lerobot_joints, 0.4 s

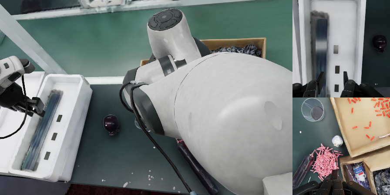R joints 12 12 10 -125 -3 136 -47, 510 -94 153, -1 0 -100, 94 -33 -1, 1. L joints 37 -14 -28 -144 -8 131 18, 436 376 219, 0 0 -100, -5 -100 0, 40. Camera 153 -195 866, 45 28 -85, 13 -96 -25
{"right_j1.pos": 12.4, "right_j2.pos": 11.6, "right_j3.pos": 10.4, "right_j4.pos": -125.2, "right_j5.pos": -2.9, "right_j6.pos": 135.9, "right_j7.pos": -46.6, "right_grip.pos": 2, "left_j1.pos": 36.7, "left_j2.pos": -14.1, "left_j3.pos": -27.6, "left_j4.pos": -143.8, "left_j5.pos": -8.4, "left_j6.pos": 130.7, "left_j7.pos": 17.6, "left_grip.pos": 45}

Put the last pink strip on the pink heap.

{"right_j1.pos": 11.3, "right_j2.pos": 8.6, "right_j3.pos": 10.1, "right_j4.pos": -140.1, "right_j5.pos": -3.4, "right_j6.pos": 148.4, "right_j7.pos": -47.1, "right_grip.pos": 0, "left_j1.pos": 36.7, "left_j2.pos": -14.1, "left_j3.pos": -27.6, "left_j4.pos": -143.8, "left_j5.pos": -8.4, "left_j6.pos": 130.7, "left_j7.pos": 17.6, "left_grip.pos": 45}
